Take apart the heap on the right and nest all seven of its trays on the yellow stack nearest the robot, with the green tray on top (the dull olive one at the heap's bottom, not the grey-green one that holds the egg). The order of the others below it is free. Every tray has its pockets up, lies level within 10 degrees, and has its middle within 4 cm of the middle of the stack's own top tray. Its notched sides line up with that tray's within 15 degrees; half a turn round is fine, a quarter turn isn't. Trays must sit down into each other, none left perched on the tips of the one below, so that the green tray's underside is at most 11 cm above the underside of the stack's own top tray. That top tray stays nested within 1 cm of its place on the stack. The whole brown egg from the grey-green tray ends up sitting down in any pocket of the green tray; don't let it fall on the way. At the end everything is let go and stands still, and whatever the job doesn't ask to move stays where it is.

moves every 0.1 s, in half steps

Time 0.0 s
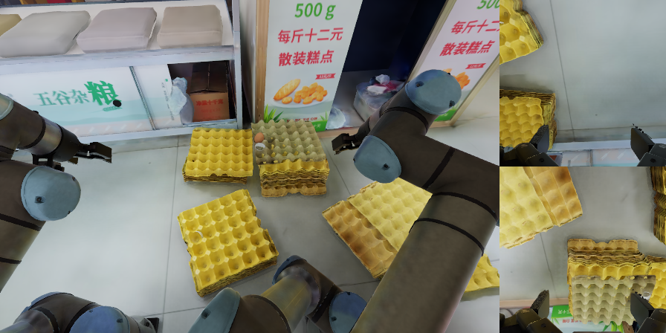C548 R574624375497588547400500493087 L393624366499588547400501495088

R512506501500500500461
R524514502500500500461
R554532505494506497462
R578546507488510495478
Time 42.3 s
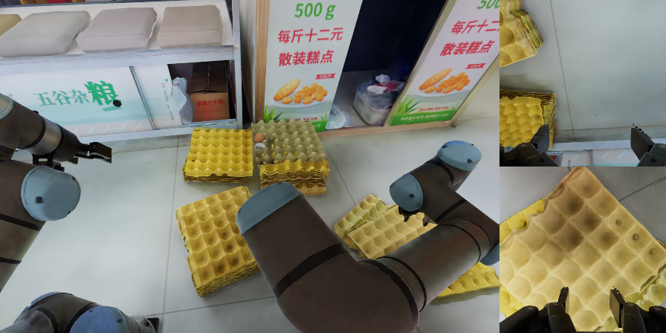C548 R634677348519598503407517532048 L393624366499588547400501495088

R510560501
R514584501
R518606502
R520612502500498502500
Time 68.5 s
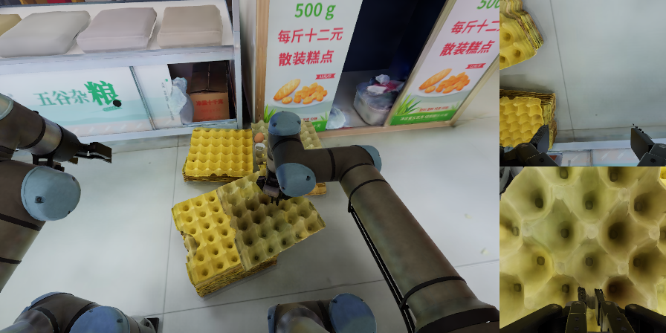C548 R519669361500600500406500535012 L393624366499588547400501495088

R346502471500506500490
R348506471500506500490
R364516477
R381520483
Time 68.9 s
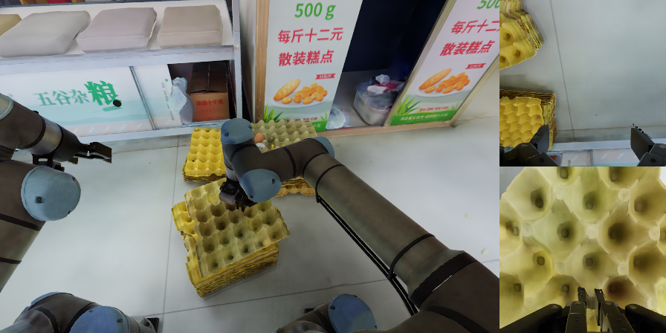C548 R492671356500600500407500538012 L393624366499588547400501495088

R419520490
R446516495
R478508498
R490504499
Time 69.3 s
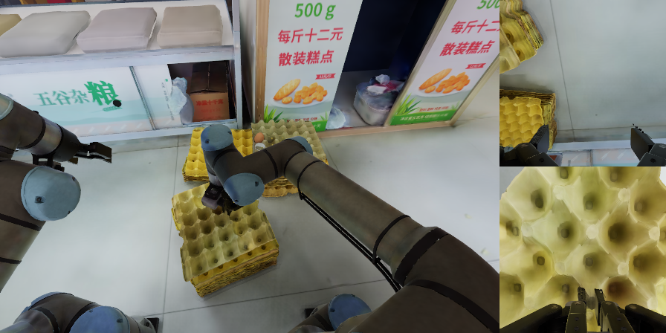C548 R483673355500600500407500538012 L393624366499588547400501495088

hold
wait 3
R500512500
R500526500
R500542500
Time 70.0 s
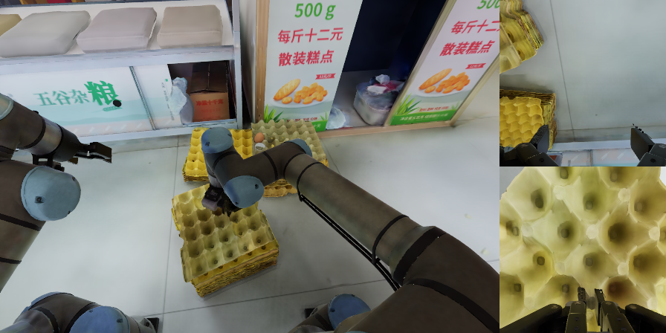C548 R483676355500600500407500538012 L393624366499588547400501495088

R500548500
R500546500
R500540500
R500524500500500500536
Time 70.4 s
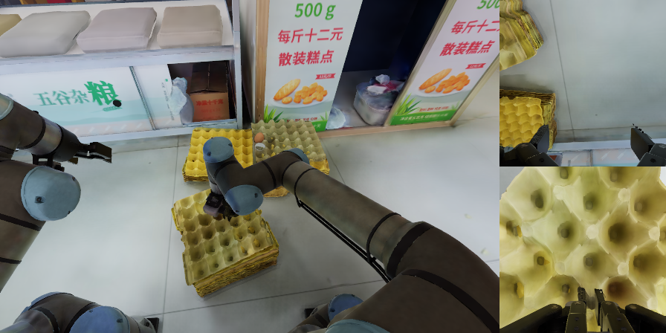C548 R483684355500600500407500538012 L393624366499588547400501495088

R502512500500500500536
R502502498500500500536
R502502500500500500525
R500500500500500500512
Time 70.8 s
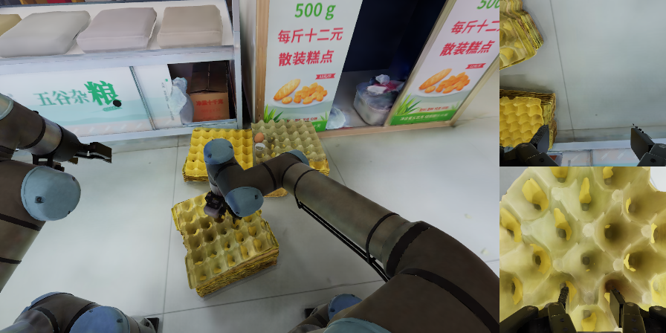C548 R483684355500600500407500538048 L393624366499588547400501495088

hold
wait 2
R500486500
R500472500
R504438516500500500516
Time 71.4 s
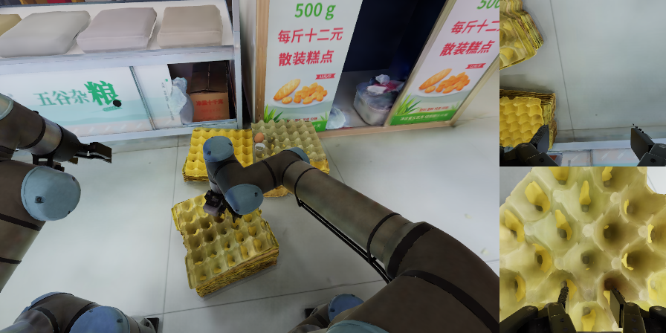C548 R483681355500600500407500538048 L393624366499588547400501495088

R509416533500500500516
R524418585500496500515
R535438620500492500500
R544466651500484500500
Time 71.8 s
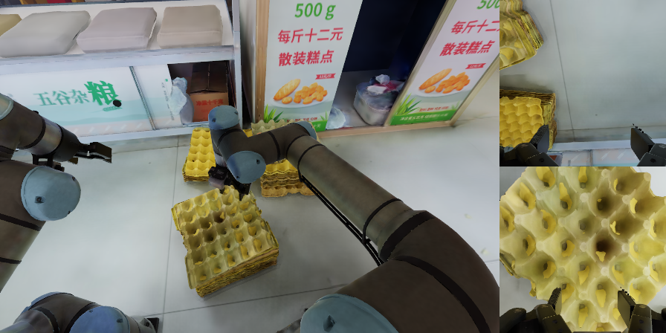C548 R487668371500600500406500535064 L393624366499588547400501495088

R544476651500480500500
R546488653500476500500
R546488653500476500500
R546492653500474500500
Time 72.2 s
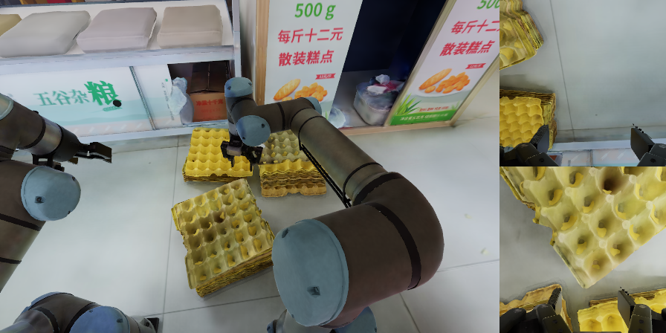C548 R496665399500600500402500520064 L393624366499588547400501495088

R544490653500474500500
R546492653500474500500
R546490653500474500500
R546492653500476500500
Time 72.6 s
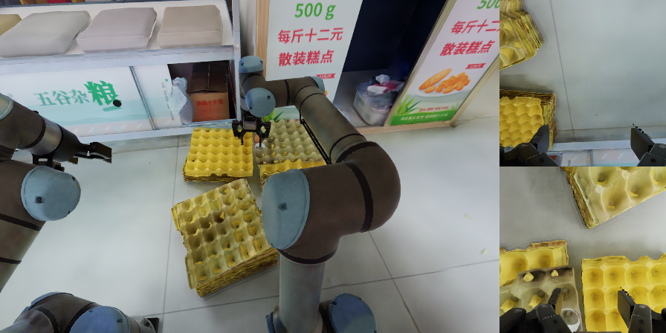C548 R504663427500600500400500504064 L393624366499588547400501495088

R544492653500478500500
R541494639500486500500
R536494624500490500500
R526496585
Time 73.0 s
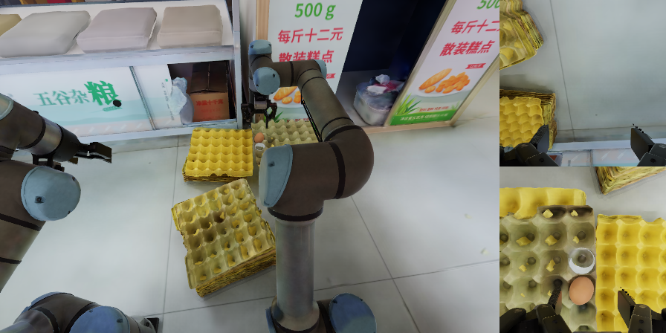C548 R511662452500600500400500495064 L393624366499588547400501495088

R517498558
R508500523
R505500511
hold
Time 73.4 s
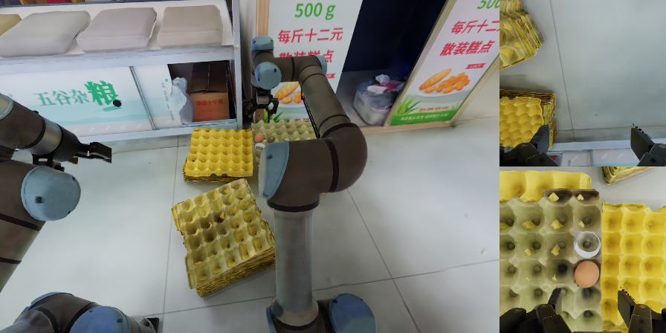C548 R512662457500600500400500494064 L393624366499588547400501495088

hold
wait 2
R500510498
R500520498
R501548494
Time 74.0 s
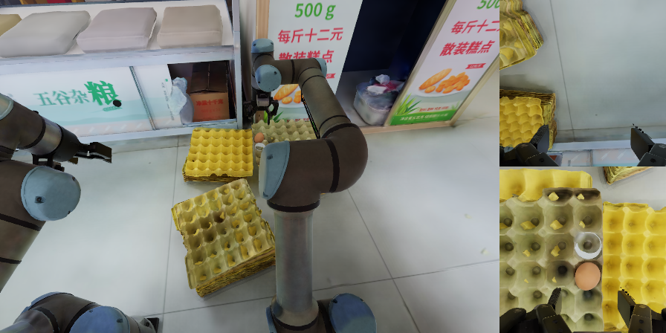C548 R512664457500600500400500494064 L393624366499588547400501495088

R499566492
R499580492
R498580496
R498566498
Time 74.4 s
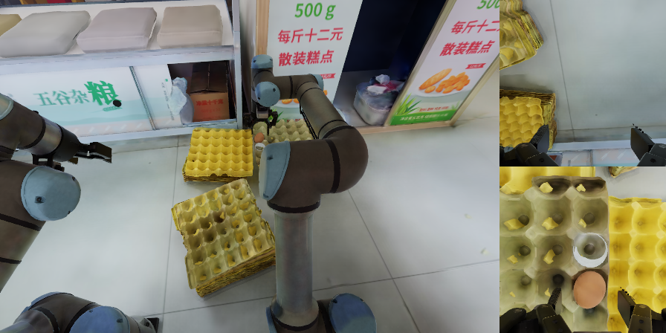C548 R512678455500600500400500494064 L393624366499588547400501495088

R498554498
R500536500
R500532500
R500520500498500500460
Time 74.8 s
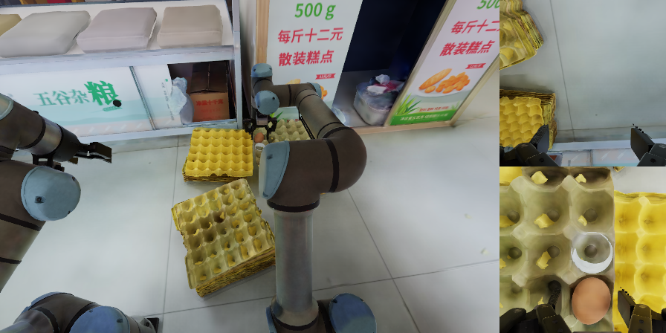C548 R512684455500600500400500494063 L393624366499588547400501495088

R500512500498500500460
R500504500498500500460
R500502500500500500460
R500502500500500498460
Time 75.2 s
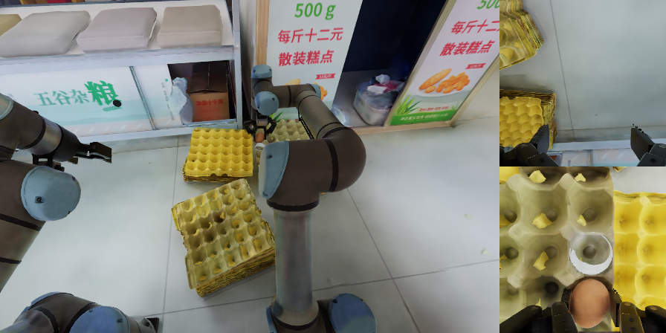C548 R512685455500600500400500494043 L393624366499588547400501495088

R500502500500500498460
R500502500500500500460
hold
hold
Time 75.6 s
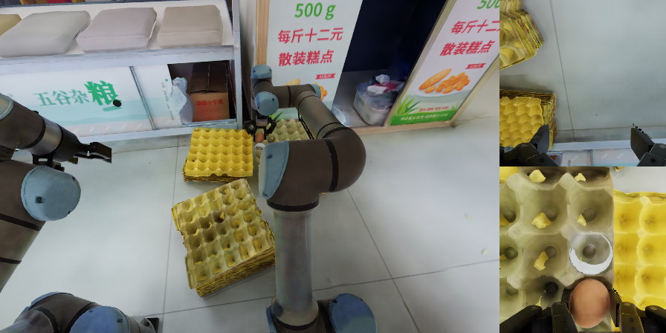C548 R512685455500600500400500494043 L393624366499588547400501495088

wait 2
R500488500
R500476500
R500442500
R500418500
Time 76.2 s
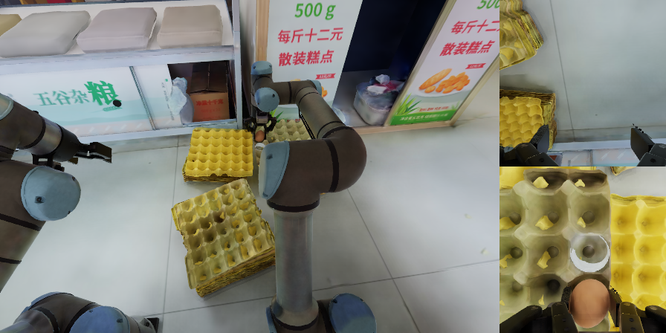C548 R512680455500600499400500494043 L393624366499588547400501495088

R486408460
R471418421500498500490
R453448379500492500490
R448476369500488500490
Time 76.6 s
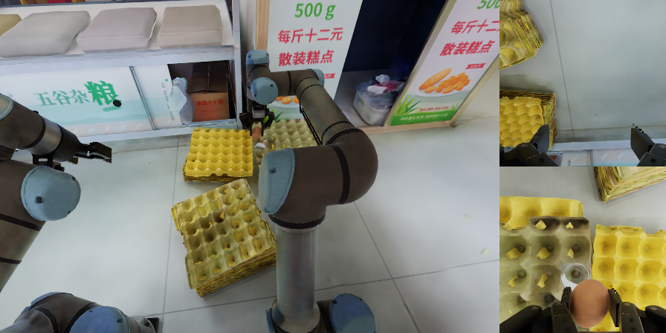C548 R507667440500600499400500491043 L393624366499588547400501495088

R445496360502484500490
R447496360502482500490
R447498358502480500490
R447496358500480500490
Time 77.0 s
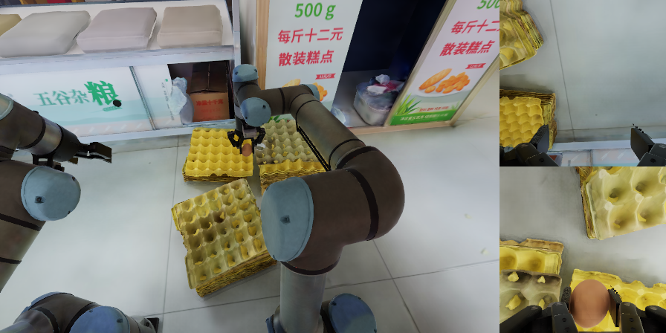C548 R497667414500600500402500480043 L393624366499588547400501495088

R445498360500480500490
R445496360500480500490
R447498360502482500490
R447498358502482500490
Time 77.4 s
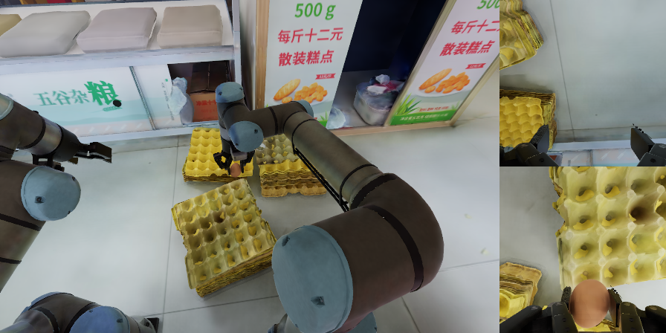C548 R487667388500600500405500468043 L393624366499588547400501495088

R447506360502486500490
R447512360500488500490
R455524379500492500490
R461532400
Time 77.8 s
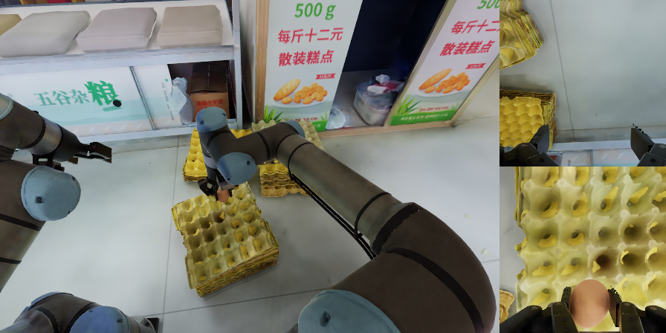C548 R478670365500600500408500461043 L393624366499588547400501495088

R476534437
R484528460
R495514485
R497504494
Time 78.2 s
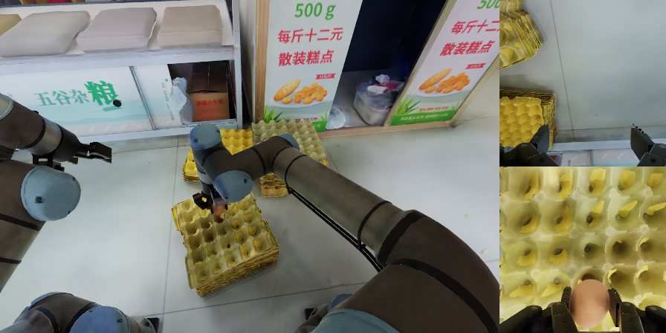C548 R475674358500600500408500461043 L393624366499588547400501495088

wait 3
R500510498
R500522498
R500540496
R500548498
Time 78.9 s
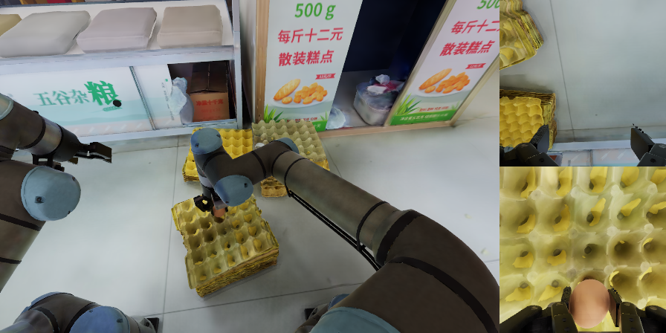C548 R476679357500600501408500461043 L393624366499588547400501495088

R502548498
R502544498
R500532498
R500526500
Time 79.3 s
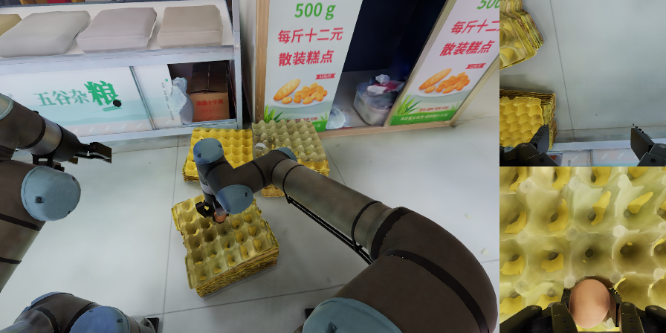C548 R476686357500600501408500461043 L393624366499588547400501495088

R500514500500500500516
R500508500500500500516
R500502500500500500516
R500502500500500500511
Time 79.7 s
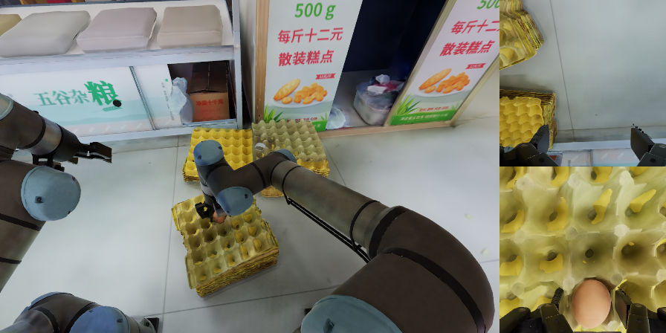C548 R476687357500600501408500461059 L393624366499588547400501495088

hold
hold
R500490500
R500480500
R500452500
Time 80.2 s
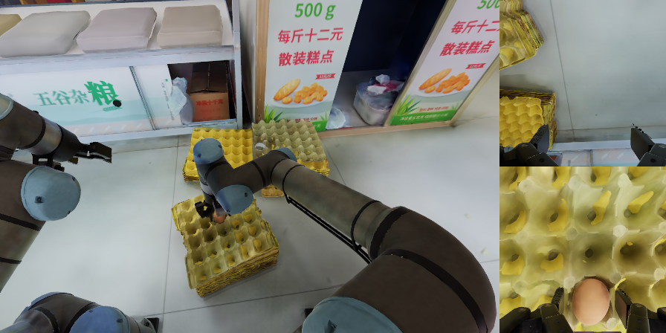C548 R476685357500600500408500461058 L393624366499588547400501495088

R500432500
R500400500
R500384500
R500386500
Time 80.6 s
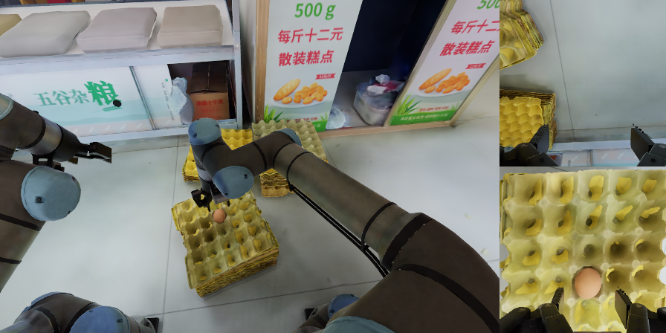C548 R476667357500600500408500461058 L393624366499588547400501495088

R500400500
R500432500
R498452500
R500480500
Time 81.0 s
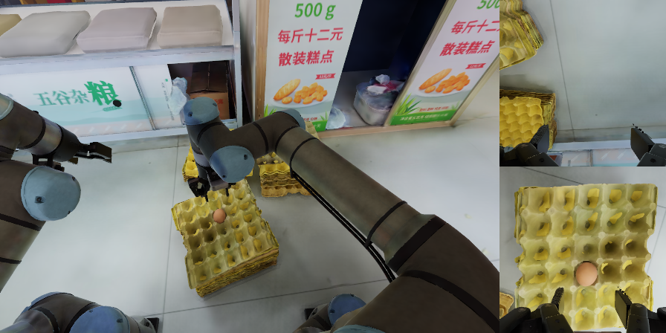C548 R476656357500600500408500461058 L393624366499588547400501495088

R500490500
hold
hold
hold
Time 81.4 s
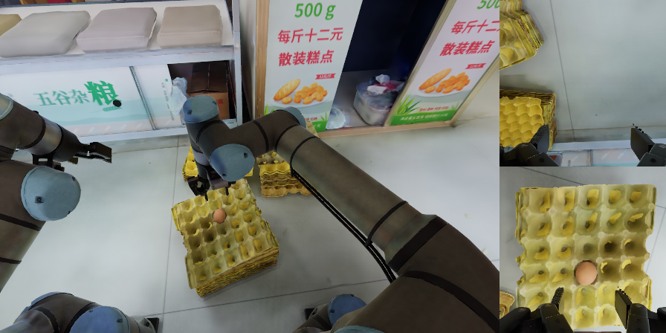C548 R476655357500600501408500461058 L393624366499588547400501495088

hold
hold
hold
hold
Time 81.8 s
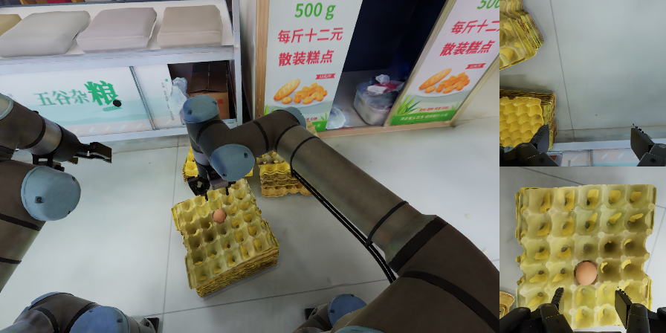C548 R476655357500600501408500461058 L393624366499588547400501495088

hold
hold
hold
hold
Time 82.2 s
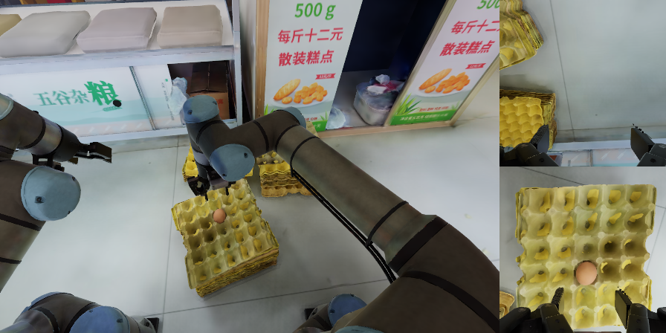C548 R476655357500600501408500461058 L393624366499588547400501495088

done
